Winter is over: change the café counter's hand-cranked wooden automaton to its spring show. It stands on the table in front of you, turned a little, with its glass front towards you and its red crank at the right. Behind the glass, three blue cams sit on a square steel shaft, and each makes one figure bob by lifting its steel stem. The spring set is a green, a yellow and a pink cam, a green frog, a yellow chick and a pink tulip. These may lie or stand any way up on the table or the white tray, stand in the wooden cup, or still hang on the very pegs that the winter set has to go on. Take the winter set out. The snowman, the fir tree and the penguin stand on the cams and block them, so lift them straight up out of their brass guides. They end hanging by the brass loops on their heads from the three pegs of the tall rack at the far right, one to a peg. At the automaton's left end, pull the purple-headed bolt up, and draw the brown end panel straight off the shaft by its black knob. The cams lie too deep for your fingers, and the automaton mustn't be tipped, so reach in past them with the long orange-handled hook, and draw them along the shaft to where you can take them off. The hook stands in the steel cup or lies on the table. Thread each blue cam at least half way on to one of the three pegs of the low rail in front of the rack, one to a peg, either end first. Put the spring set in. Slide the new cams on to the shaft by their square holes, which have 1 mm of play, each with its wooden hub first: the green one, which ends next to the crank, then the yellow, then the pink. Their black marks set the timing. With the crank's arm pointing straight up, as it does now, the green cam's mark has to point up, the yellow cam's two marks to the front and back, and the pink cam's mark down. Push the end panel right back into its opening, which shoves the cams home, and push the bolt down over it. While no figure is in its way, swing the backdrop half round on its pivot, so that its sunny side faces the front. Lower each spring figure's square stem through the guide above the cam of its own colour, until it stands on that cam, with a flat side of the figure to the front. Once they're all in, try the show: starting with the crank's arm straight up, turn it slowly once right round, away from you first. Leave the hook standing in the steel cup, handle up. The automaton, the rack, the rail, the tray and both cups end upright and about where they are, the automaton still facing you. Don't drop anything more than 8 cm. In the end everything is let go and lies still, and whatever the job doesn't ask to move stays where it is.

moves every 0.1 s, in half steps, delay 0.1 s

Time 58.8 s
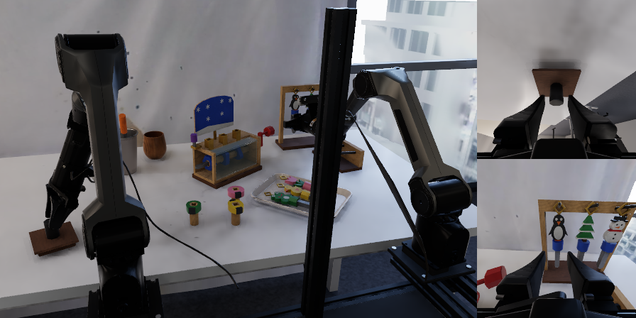C523 R546599575473508596596499527039 L398614440464590476555500416042

L527446558555484501500
L524460572570478501500
L524466578579474499500
L525466582580472493500
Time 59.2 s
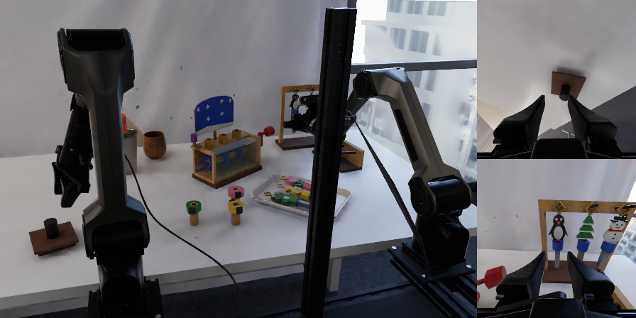C523 R546599575473508596596499527039 L402604448464593499561523424042

L526462587580472491500
L525460591579472486500
L527456591580470483500
L529454593579470478500
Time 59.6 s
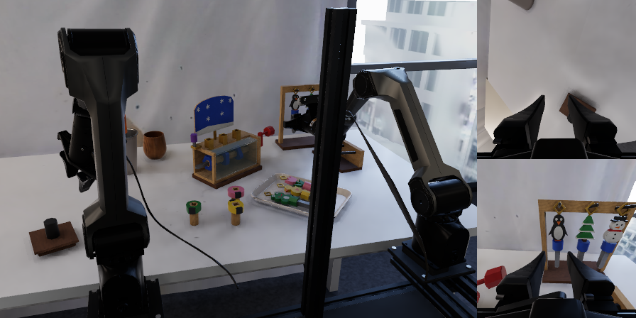C523 R546599575473508596596499527039 L406600460466588533572547450042

L528452595580472474500
L528448597579472470500
L525444599578474468500
L525444601577474463500
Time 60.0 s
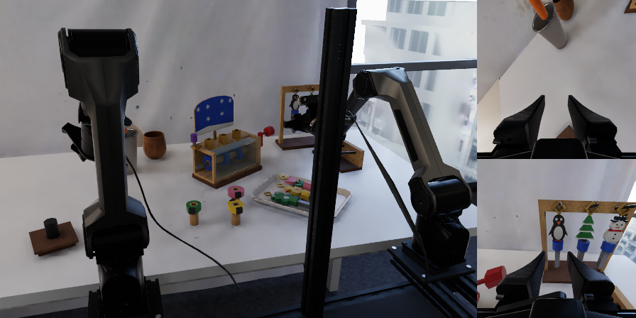C523 R546599575473508596596499527039 L411594474469572562584551483042

L525448599575476461500
L525446599574476458500
L523444598573478456500
L521444592568482459500
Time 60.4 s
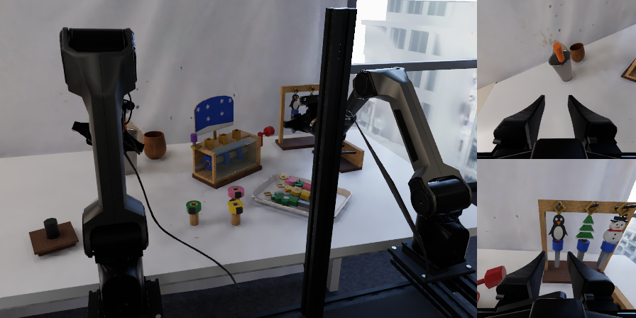C523 R546599575473508596596499527039 L416589489473550583594532511042

L518440587567484461500
L512444571555488470500
L505452555545490476500
L498464533528494486500
